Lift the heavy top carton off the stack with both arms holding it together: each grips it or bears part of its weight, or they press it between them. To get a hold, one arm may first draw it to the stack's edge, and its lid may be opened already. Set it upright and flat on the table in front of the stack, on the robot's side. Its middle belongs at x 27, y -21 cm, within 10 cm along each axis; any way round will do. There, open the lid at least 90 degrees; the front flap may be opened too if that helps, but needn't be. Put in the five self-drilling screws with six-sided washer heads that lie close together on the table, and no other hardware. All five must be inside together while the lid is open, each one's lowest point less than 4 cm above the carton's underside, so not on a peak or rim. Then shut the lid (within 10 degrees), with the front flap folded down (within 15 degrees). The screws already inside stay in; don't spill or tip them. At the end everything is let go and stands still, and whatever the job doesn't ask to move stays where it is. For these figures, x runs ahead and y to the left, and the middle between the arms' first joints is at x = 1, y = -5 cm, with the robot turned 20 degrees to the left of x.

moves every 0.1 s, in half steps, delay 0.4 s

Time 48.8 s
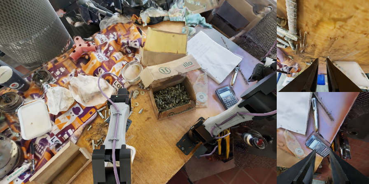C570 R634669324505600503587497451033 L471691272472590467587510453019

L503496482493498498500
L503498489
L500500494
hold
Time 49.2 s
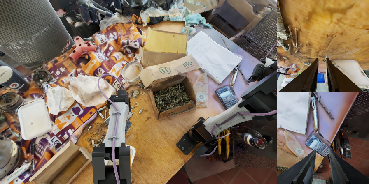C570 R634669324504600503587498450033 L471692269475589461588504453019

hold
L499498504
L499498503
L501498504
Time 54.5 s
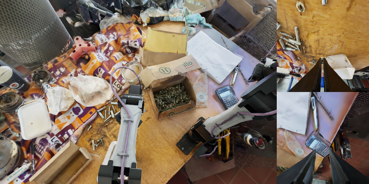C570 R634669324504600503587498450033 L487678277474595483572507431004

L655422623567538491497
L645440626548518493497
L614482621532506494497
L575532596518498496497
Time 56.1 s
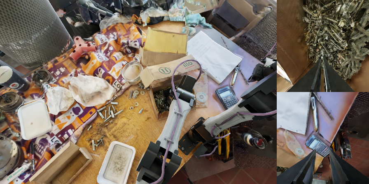C570 R634669324504600503587498450033 L535687312482592533533538413010

L486318437516500491500
L454324429518498490500
L402368424513488488500
L369410431510480484500
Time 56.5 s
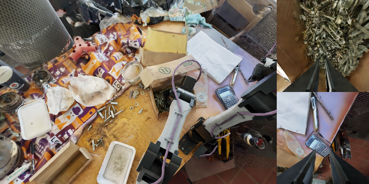C570 R634669324504600503587498450033 L535685310480593531532536413013

L350444437505464475500
L351456441504452467500
L362460441504444461500
L369464439506440458500
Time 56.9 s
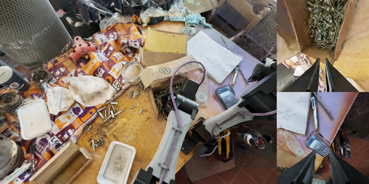C570 R634669324504600503587498450033 L522667295480593530536535414013

L377474438506426460500
L383484437505412463500
L392496438504392465500
L395504435502378468500
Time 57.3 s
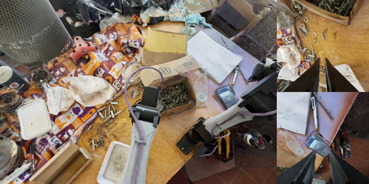C570 R634669324504600503587498450033 L495668284482597518560525424013

L399510434499368471500
L399512434500362473500
L427524450493388479500
L457542459487416479500
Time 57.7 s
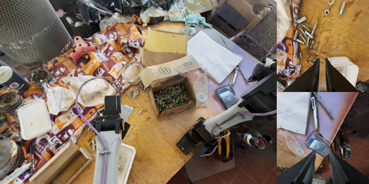C570 R634669324504600503587498450033 L471672272491599505591511461013

L494558475479452481500
L517566480477474482500
L519544488484488488500
L515524493491492492500
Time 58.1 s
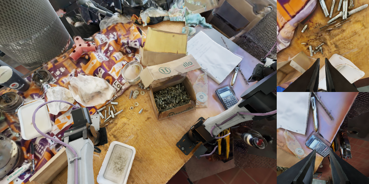C570 R634669324504600503587498450033 L452679259501600496597500524013

L509500503501494497500
L507488508504496499500
L505484509506496500500
L505484509506496500500
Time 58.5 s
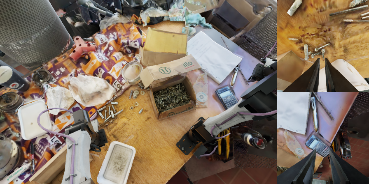C570 R634669324504600503587498450033 L452692255511598481593497537013

L505482509506496500500
L505484509506496500500
L505484509506496500500
L504484507
L502484506
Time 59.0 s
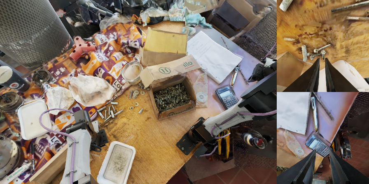C570 R634669324504600503587498450033 L453693254512597480592497538013

L499486504
L499490503
L500496500
hold
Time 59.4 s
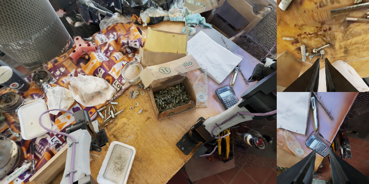C570 R634669324504600503587498450033 L453693255513597481592496540013

hold
hold
L503502495498504501500
L505504490
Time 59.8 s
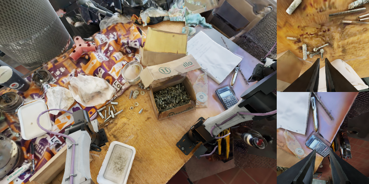C570 R634669324504600503587498450033 L453691255512598483592496540013

L506510487496504499500
L505512490496504499500
L504518492493504498500
L503526491491504497500
L505530488491504497500
L505532488488504495500
L505532488488504495500
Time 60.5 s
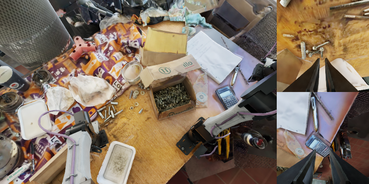C570 R634669324504600503587498450033 L454692254513597481592496540013

L505530490489504497500
L504524492491504497500
L502520493493504498500
L502518493493504498500
L500518494493504498500
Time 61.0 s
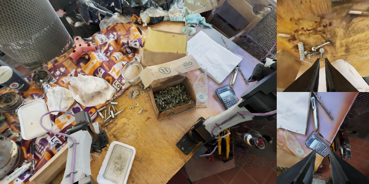C570 R634669324504600503587498450033 L454694253514597479591496540013

L502518493493504498500
L501516496496504499500
L499508498
hold
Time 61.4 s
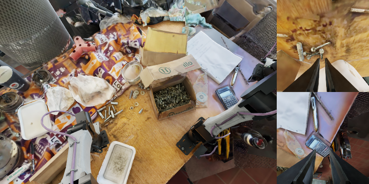C570 R634669324504600503587498450033 L455695253514597478592496540013

hold
hold
hold
hold
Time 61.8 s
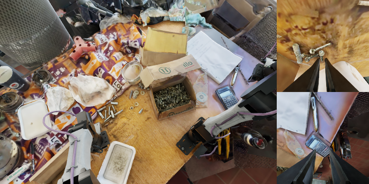C570 R634669324504600503587498450033 L455696252515596476592495539013

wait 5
L500502500500500500495
L498502501500500500495
L501502502500500500495
L503500503501498497495
L503500503
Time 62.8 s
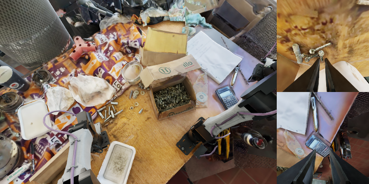C570 R634669324504600503587498450033 L455696252514596475592496538011

L503500503
L502494508504498499500
L501488510506498500508
L499468515513498502500
